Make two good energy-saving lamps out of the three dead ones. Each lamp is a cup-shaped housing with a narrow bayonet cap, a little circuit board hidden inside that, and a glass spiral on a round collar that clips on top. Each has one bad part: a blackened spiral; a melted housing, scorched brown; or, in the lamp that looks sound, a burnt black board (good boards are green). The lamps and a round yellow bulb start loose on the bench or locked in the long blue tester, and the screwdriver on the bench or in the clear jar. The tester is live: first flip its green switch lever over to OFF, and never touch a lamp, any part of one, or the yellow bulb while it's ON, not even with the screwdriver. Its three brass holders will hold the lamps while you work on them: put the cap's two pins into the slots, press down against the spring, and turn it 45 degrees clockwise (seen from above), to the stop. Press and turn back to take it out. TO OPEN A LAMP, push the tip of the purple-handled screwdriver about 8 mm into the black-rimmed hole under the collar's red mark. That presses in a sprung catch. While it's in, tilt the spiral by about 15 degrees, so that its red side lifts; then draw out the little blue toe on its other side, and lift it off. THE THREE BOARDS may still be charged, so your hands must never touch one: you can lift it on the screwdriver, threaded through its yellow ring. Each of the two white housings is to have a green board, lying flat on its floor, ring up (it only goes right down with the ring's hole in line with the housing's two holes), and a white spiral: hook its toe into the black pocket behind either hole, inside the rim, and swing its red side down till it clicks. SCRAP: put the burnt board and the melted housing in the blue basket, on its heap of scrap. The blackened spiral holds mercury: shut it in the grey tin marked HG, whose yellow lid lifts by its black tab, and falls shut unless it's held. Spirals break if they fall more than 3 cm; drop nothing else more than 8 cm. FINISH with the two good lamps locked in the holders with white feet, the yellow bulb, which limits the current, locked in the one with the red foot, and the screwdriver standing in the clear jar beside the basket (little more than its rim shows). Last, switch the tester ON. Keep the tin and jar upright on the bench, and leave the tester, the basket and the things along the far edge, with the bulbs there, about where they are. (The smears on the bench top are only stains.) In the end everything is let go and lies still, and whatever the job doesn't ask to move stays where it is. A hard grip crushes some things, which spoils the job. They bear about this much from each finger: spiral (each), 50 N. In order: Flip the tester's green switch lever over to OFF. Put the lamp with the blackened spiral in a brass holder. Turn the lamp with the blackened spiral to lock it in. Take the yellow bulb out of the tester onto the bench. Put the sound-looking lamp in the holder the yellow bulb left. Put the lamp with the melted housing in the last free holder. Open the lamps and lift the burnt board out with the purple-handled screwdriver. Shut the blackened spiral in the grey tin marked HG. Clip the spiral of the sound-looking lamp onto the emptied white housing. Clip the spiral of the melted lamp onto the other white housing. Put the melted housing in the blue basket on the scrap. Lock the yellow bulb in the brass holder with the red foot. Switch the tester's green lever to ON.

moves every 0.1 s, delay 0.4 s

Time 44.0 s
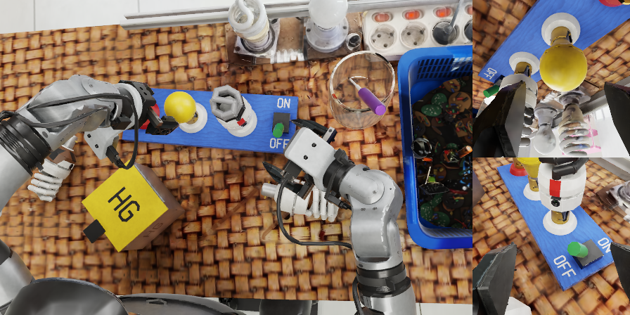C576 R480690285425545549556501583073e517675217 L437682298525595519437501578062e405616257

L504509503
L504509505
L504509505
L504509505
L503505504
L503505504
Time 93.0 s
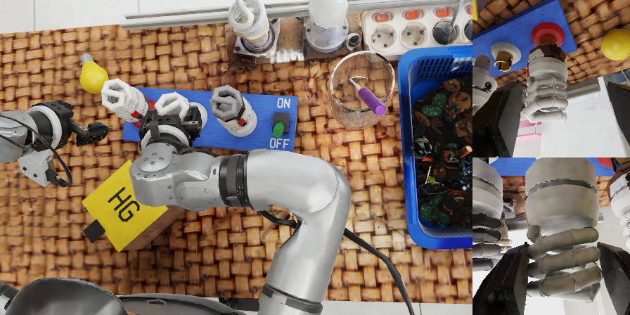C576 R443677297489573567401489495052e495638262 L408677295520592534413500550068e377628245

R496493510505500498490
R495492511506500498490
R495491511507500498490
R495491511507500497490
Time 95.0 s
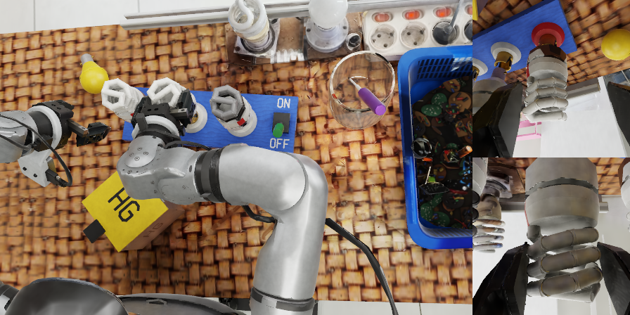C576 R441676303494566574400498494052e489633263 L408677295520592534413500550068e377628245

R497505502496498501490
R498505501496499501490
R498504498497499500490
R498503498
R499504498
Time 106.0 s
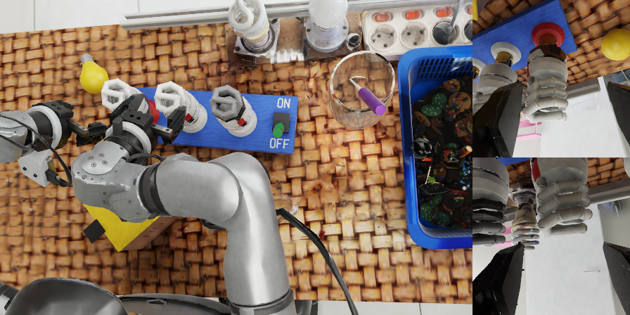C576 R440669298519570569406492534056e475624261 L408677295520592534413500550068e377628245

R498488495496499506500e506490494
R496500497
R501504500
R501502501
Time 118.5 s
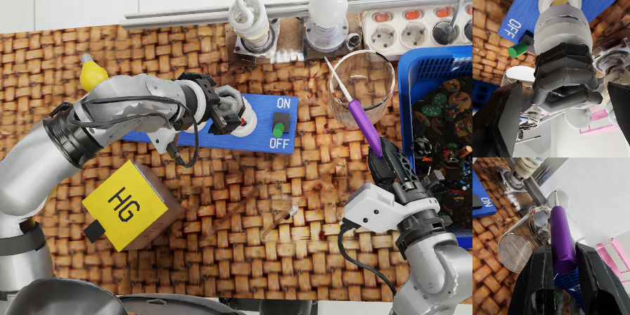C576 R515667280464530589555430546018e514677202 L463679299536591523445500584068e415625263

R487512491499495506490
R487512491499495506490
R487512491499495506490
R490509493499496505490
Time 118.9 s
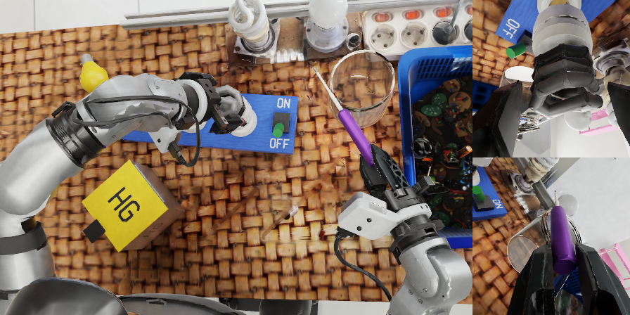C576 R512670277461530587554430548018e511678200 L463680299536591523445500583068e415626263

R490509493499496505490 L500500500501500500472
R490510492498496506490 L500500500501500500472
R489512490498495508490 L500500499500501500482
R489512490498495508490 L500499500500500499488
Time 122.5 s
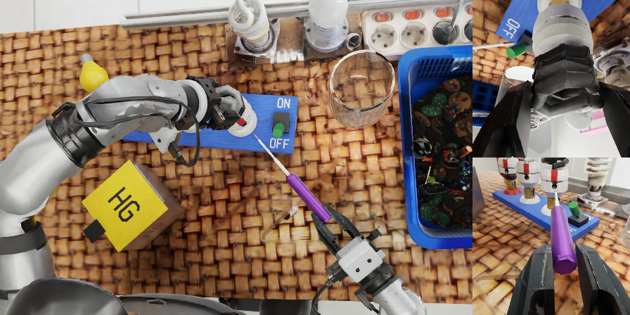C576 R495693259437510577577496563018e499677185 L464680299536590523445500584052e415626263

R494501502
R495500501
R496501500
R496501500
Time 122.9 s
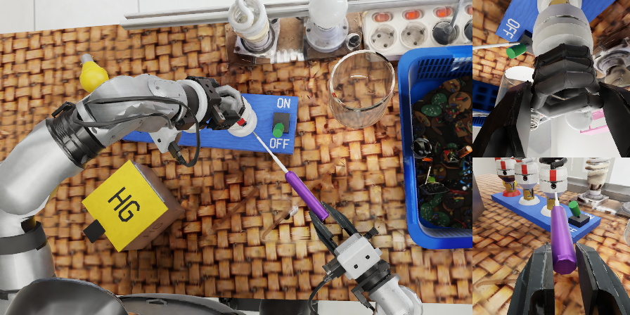C576 R495693260438510578578499562018e499677185 L464680299536590523445500584052e415626263

R496500500
R497500500
R498500500
hold
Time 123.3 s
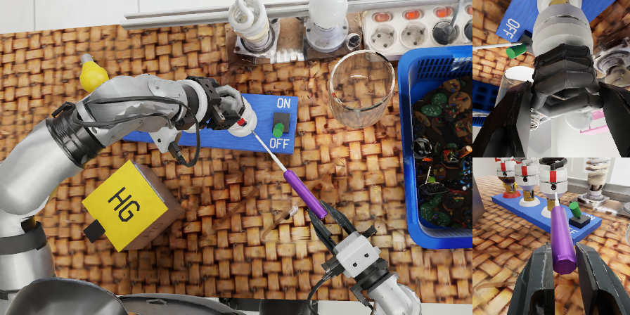C576 R494693261438509578578500562018e499678186 L464680299536590523445500584052e415626263

hold
hold
hold
R498499501
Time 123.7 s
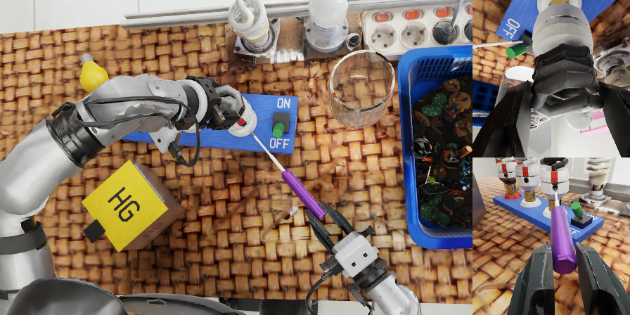C576 R493694261438508578578501562018e499678186 L464680299536590523445500584052e415626263

R497499503
R496499504
R496500505
R497500503
R498500502
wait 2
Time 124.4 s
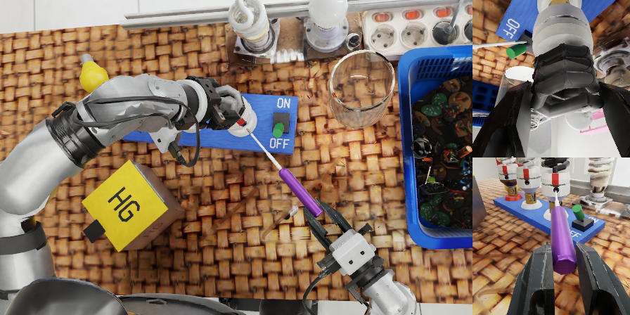C576 R492693262437508578578501563018e498678186 L464680299536590523445500584052e415626263

hold
hold
hold
hold
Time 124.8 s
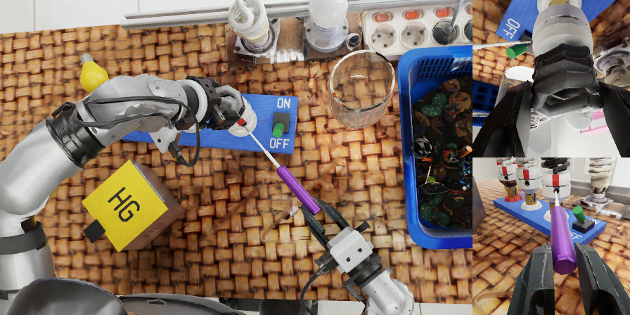C576 R491693262437508578578501563018e498678186 L464680299536590523445500584052e415626263

R501501500
hold
R501501501
R500501501
hold
R499500501
R499500502
R499500502
R498500502
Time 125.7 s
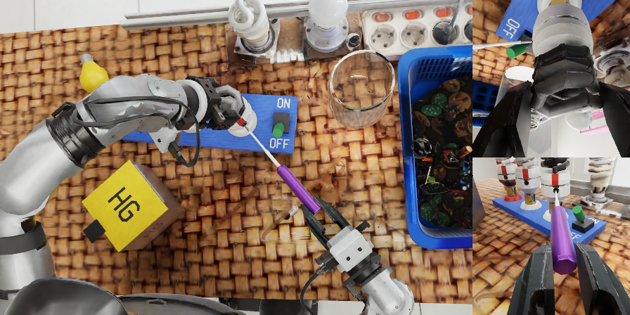C576 R491693262437508578578501563018e498678186 L464680299536590523445500584052e415626263

R498500503
R497499504
R497499504
R497500503
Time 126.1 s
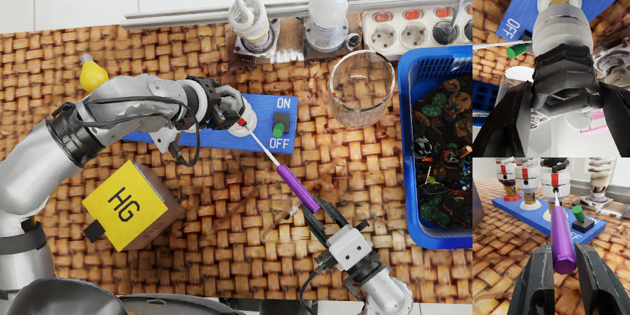C576 R491693263438508578578501563018e498678187 L464680299536590523445500584052e415626263

R497500503
R497500503
R498500502
hold
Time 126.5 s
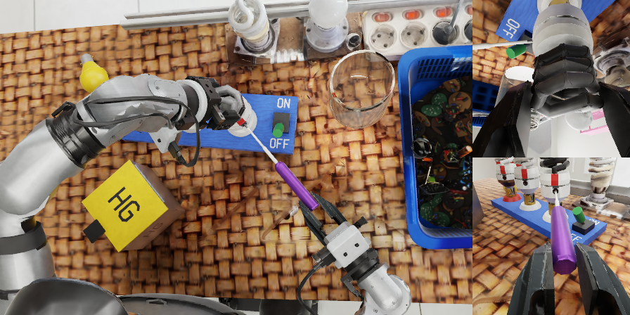C576 R491693264438508578578501563018e498679187 L464680299536590523445500584052e415626263

hold
hold
hold
L499500501497500498490
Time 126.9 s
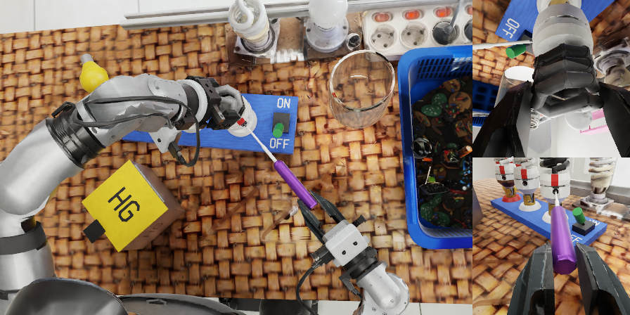C576 R490693265438508578578501562018e498679187 L464680299536590523445500584052e415626263

L498499502495500496490
L498499502495500496490
L498499502495500495490
L498499503493500494490
L498500502494500495490
L498500503494500496490
L498499503494500495490
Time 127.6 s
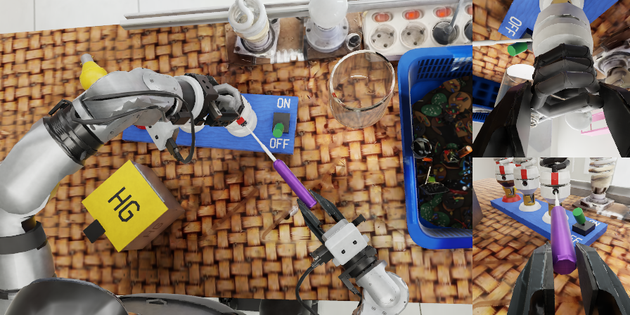C576 R490693265438508578578501563018e498679188 L463680300539590519446506584052e415626263

L498500502495500496490
L498500502494500496490
L498500503494500495490
L498500503495500496490
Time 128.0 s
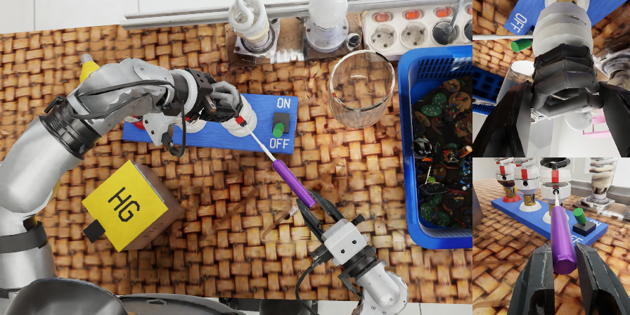C576 R490693265437508578578501563018e498679188 L462680301545589513446515583052e415627264

L500500500497500498490
L502500498
L502501498
L502501497
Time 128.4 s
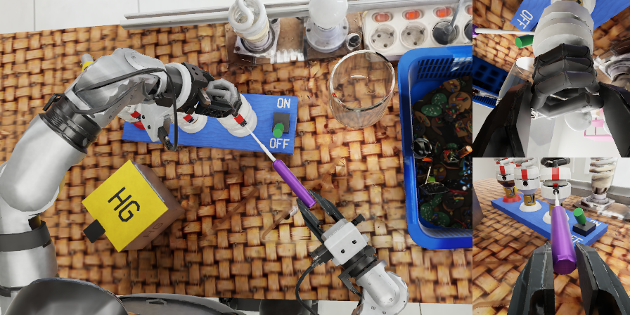C576 R490693265437508578578501563018e498679188 L462679301550587507447524581052e416628264

L503500495
L503500495
L503500496
L502500496
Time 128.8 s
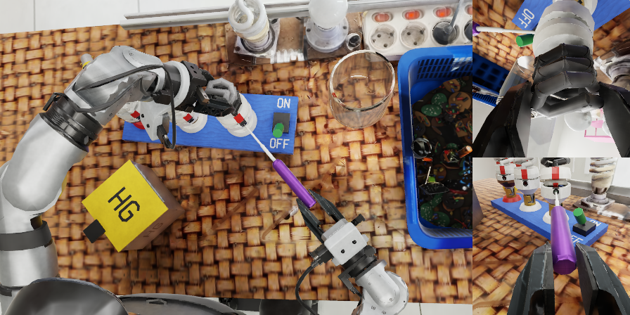C576 R490693265437508578578501563018e498679188 L462679302550586506447525581052e416629264

L502500496
L502501497
L502501497
L502500497
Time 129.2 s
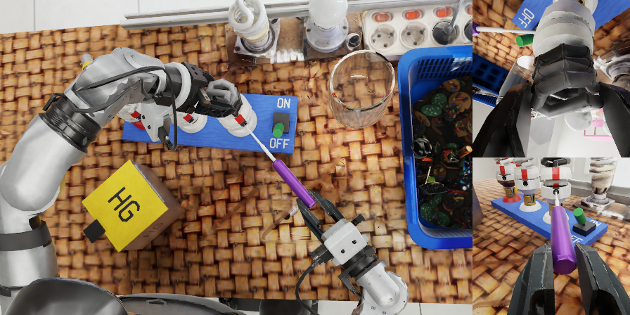C576 R490693265437508578578501563018e498679188 L462679301550586507447524581052e416629264

L502500497
L501500498
hold
hold
hold
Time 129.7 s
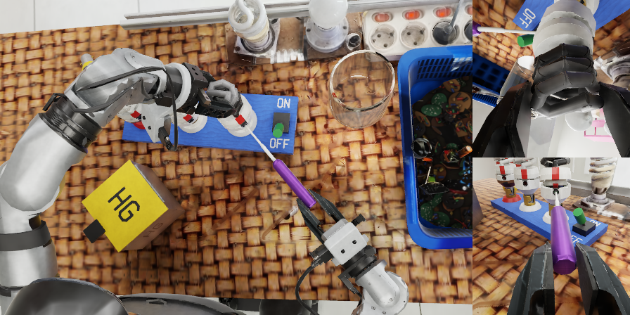C576 R490693265437508578578501563018e498679188 L462679301550586506447525581052e416629264

hold
L500499501
L500497501
L500496501
L500495501
L500494502
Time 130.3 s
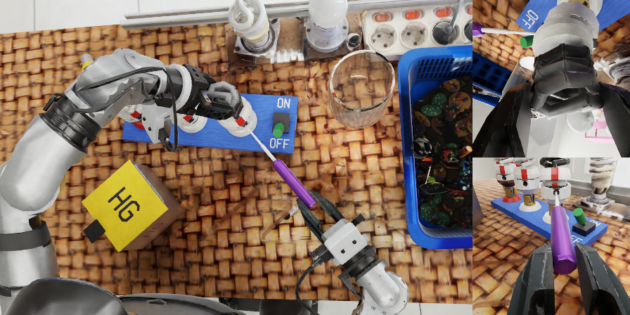C576 R490693265437508578578501563018e498679188 L463679300550586505447526581052e416629264

L499493502
L499493503
L498493503
L498493504
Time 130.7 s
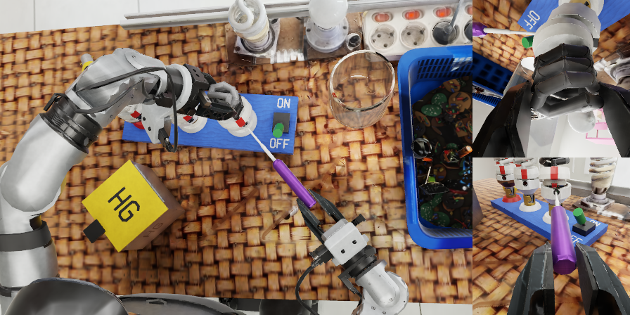C576 R490693265437508578578501563018e498679188 L463679300550587504448526581052e416628264

L498493504
L497492505
L497493505
L497493505
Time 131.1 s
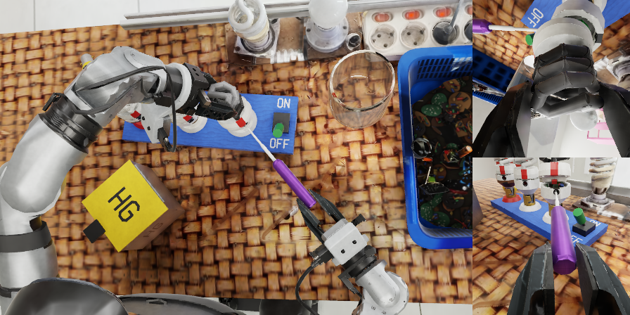C576 R490693265437508578578501563018e498679188 L463677299551586503448527581052e417628264

L496493505
L496493505
L496493505
L496493505
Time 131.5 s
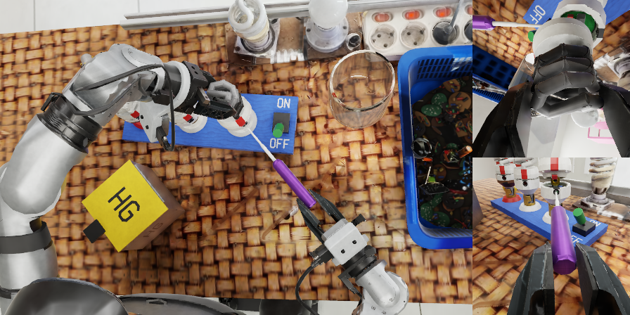C576 R490693265437508578578501563018e498679188 L463676300551586503448527581052e417627263

L497495505
L497497504
L497497505
L496497505
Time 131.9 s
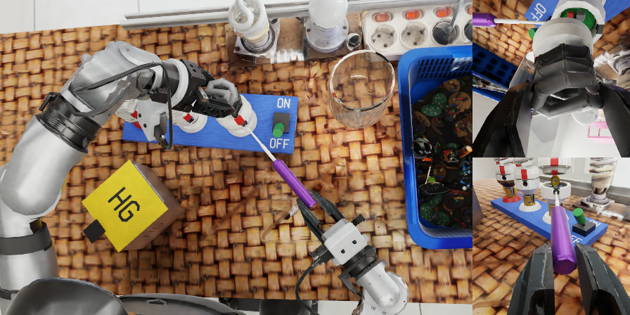C576 R490693265437508578578501563018e498679188 L463674300551586503448527581052e418626263

L496497505
L497498504
L498499503
L499499502
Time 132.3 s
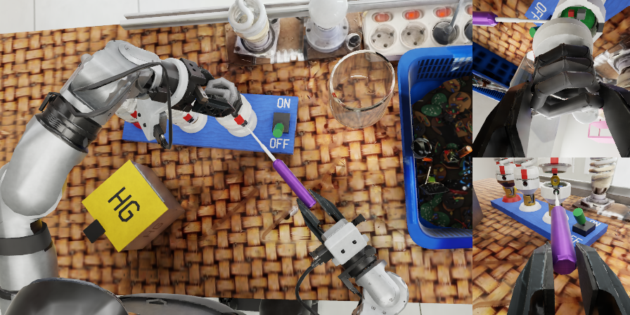C576 R490693265437508578578501563018e498679188 L463674300551586503449527581052e418626263

hold
hold
hold
hold
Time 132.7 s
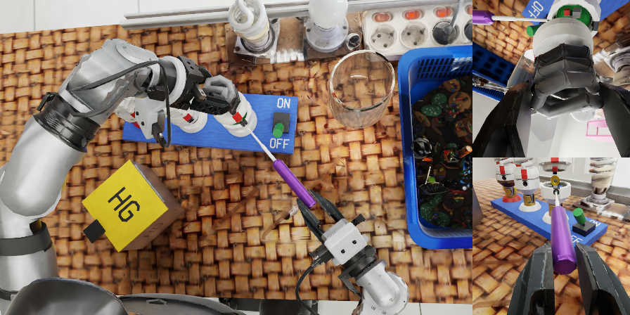C576 R490693265437508578578501563018e498679188 L463673301550586505448526581052e418626263

L497497496501500500490
L494494492502499500490
L494491486502500499490
L498492481
L498492481501503499490
L498492482
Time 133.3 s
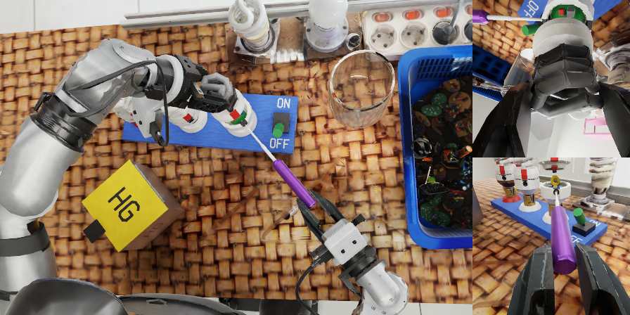C576 R490693265437508578578501563018e498679188 L461672302550587508446524581052e416625263

L500493485501502499490
L499496485
L496498484500501498490
L494498483499501497490
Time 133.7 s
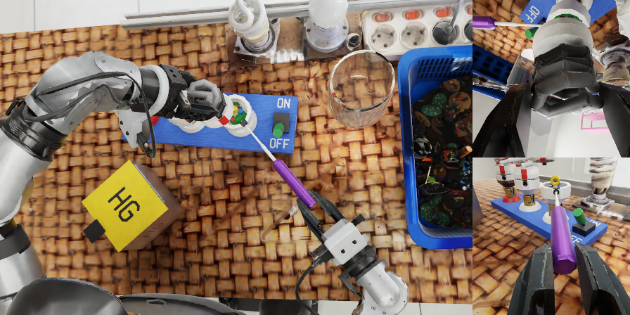C576 R490693265437508578578501563018e498679188 L457669298549586511445521581052e408622261

L494498482499502496490
L495499482499502496490
L495499482500502497490
L495500482499502497490
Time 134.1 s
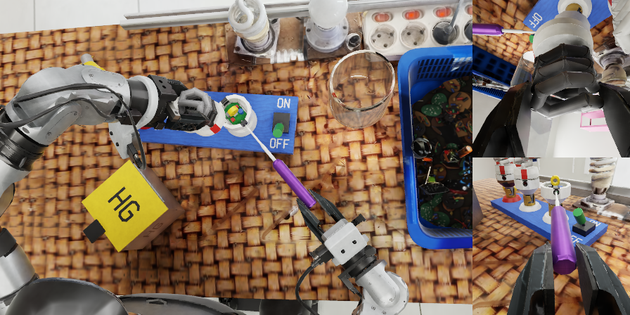C576 R490693265437508578578501563018e498679188 L454668294549586513444520581052e403621259

L497500483499502497490
R501499497 L495499486499500498490
R503499495 L493499487499499498490
R504498493 L490499487499498498490
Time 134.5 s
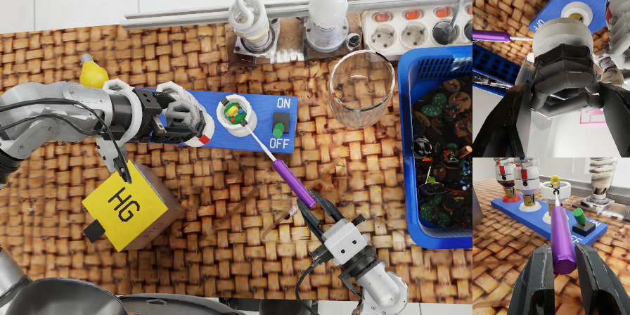C576 R490693265437508578578501563018e498679188 L450667290552584514445521581052e395621256

R504498492 L490499487499498499490
R505498492501499500490 L491499487499498499490
R505497492 L490500488499498499490
R505498492 L488501488499497499490
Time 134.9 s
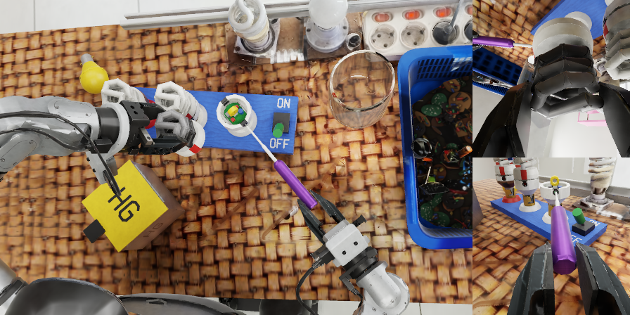C576 R490693264438508578578502562018e498679187 L447667287553584515443522579052e391621254

R505499493 L493501489
R498497497501498500490 L494501491499498500490
R492494501502497500490 L493501493499498501490
R488491503503495500490 L491500494499496501490
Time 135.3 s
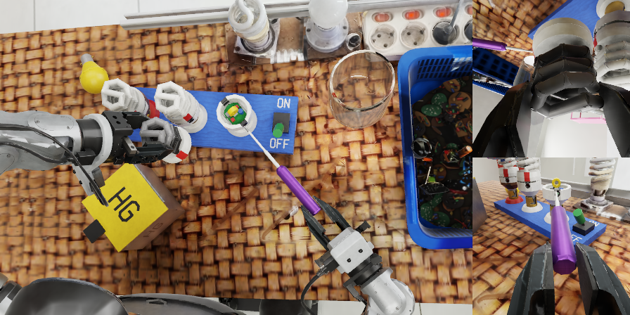C576 R491692262437507577578501563018e498678186 L442666284553583518439522576052e385621250

R485490504504495501490 L491501494498496501490
R485491504503495501490 L490502494498496500490
R485490505503495501490 L490502494498496501490
R485490505503495501490 L490502494498496501490
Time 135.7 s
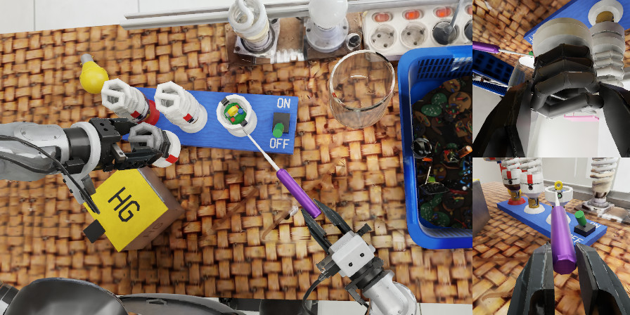C576 R491691261436505576576500564018e498678186 L437666283551583522435521573052e381622246

R485491505503495501490 L491501493498497501490
R485491504503494500490 L490502494498496501490
R484491504503493500490 L489502495498495501490
R484492504503492499490 L488503495497495502490
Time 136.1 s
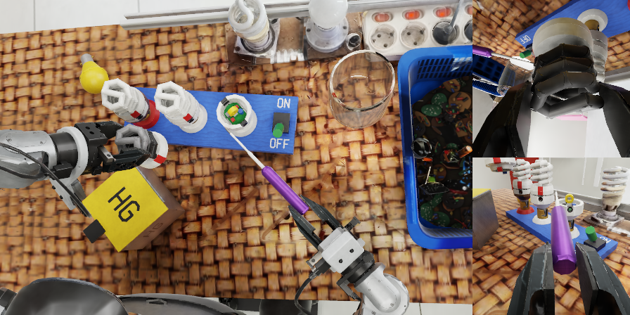C576 R486687262432501573573499568018e498678186 L432665282548584525430520568052e379622243

R484492504502492499490 L488502496497494502490
R484492503502492499490 L488502496498494502490
R484492503502492499490 L488502497498494501490
R485493502503492499490 L487503497498494502490
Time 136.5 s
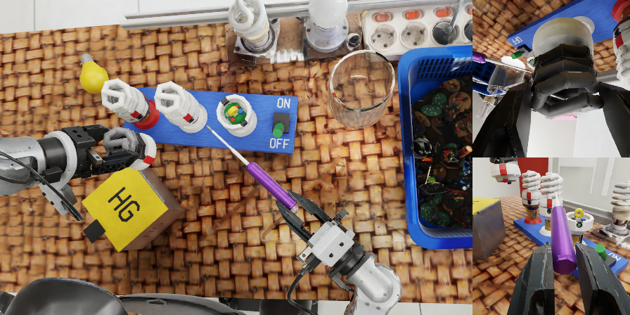C576 R482683264427497568568496573018e499679188 L428665282545584529424519563052e377622240

R486494502503491498490 L487504496497494503490
R486494501502490498490 L486503497498494503490
R486494500502490498490 L486503497498493502490
R486494500502490498490 L485503498498493502490
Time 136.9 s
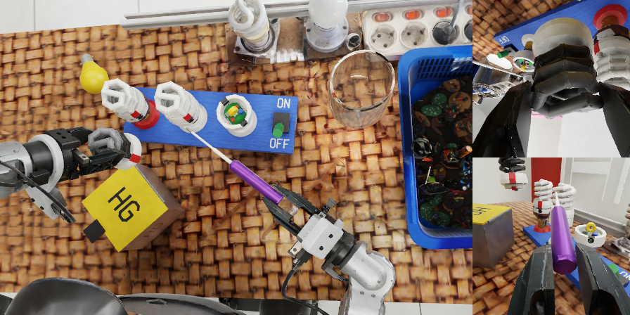C576 R477680265421495562562494578018e501680191 L422665282541585532419518555052e375623237

R489495499502493499490 L490502497498495501490
R488495498501493499490 L490503497498496502490
R487493497500492500490 L489504498498495503490
R484491496500490500490 L486505498498494503490
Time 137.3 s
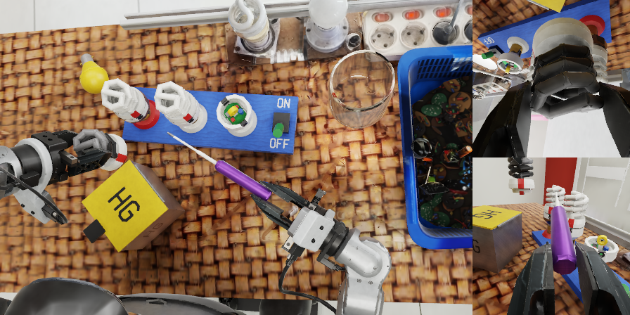C576 R473678266416494553554490584018e503681195 L416665282535587536413515547052e373624235

R484490496500490500490 L486504498498494503490
R484491495500490500490 L485504498498494503490
R487492496500492500490 L489504498498495503490
R487492495499492500490 L489506498499496504490
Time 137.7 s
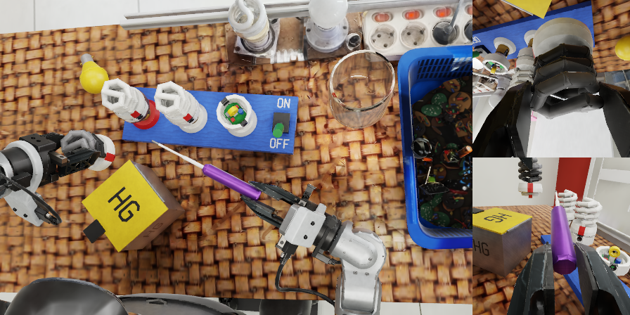C576 R469676266411495546546488588018e504681197 L411666281529588538409513540052e372625232

R486492494499492500490 L489508498499497505490
R485491494499491500490 L488509498499497506490
R485491494498492500490 L486510499499496506490
R485491493498491500490 L486510499499496506490
